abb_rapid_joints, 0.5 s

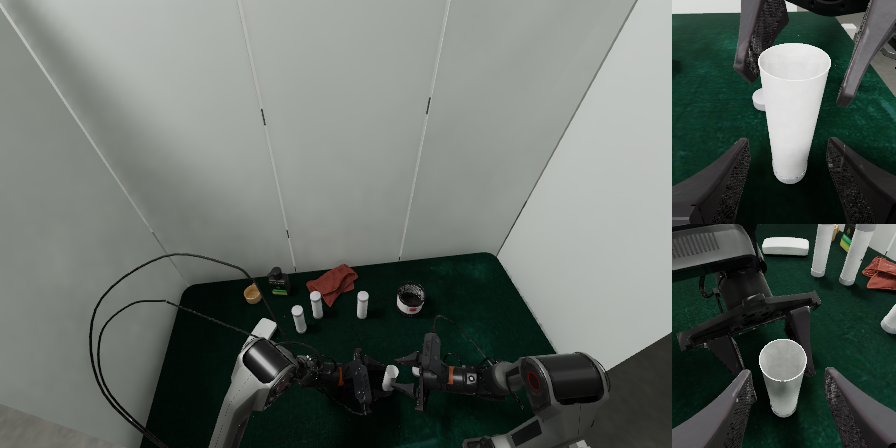R joints 1 94 -9 -73 -56 10, 196 -125 108, 33 81 -49, 93 -37 1, 56. L joints -45 127 -47 51 -57 -11, 200 -93 55, 2 -91 -41, -100 -2 -1, 61. Camera -80 37 975, 70 -4 -71, -8 -100 -3
T_ROB_R: MoveAbsJ [0.8,93.6,-8.7,-73.5,-56.5,10.3], vmax, fine, tool0;
T_ROB_R: g_MoveTo 55.8;
T_ROB_L: MoveAbsJ [-44.8,127.0,-46.7,51.1,-56.9,-11.2], vmax, fine, tool0;
T_ROB_L: g_MoveTo 60.9;

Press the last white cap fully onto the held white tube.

T_ROB_R: MoveAbsJ [6.3,61.8,-6.0,-77.5,-49.1,37.8], vmax, fine, tool0;
T_ROB_R: g_MoveTo 55.6;
T_ROB_L: MoveAbsJ [-46.8,129.0,-49.4,49.3,-55.2,-12.3], vmax, fine, tool0;
T_ROB_L: g_MoveTo 61.9;
